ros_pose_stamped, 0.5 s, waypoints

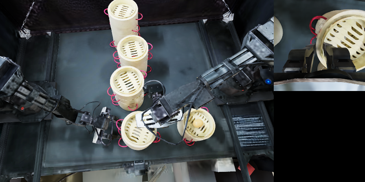R -185 -67 156, -3 9 -100, -8 99 9, 12. L -174 68 27, -26 -82 -50, 95 -30 0, 42. Camera -290 -3 778, 37 -2 -93, -8 -100 -2
right_pose: {position: {x: -0.1855, y: -0.0668, z: 0.1556}, orientation: {x: 0.043, y: -0.998, z: -0.046, w: 0.015}}
right_gripper: {position: 0.0125}
left_pose: {position: {x: -0.1742, y: 0.0680, z: 0.0269}, orientation: {x: 0.698, y: 0.514, z: -0.402, w: 0.294}}
left_gripper: {position: 0.0422}

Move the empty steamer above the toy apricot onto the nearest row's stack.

right_pose: {position: {x: -0.1848, y: -0.0601, z: 0.1431}, orientation: {x: 0.038, y: -0.999, z: -0.022, w: 0.003}}
right_gripper: {position: 0.0000}
left_gripper: {position: 0.0000}
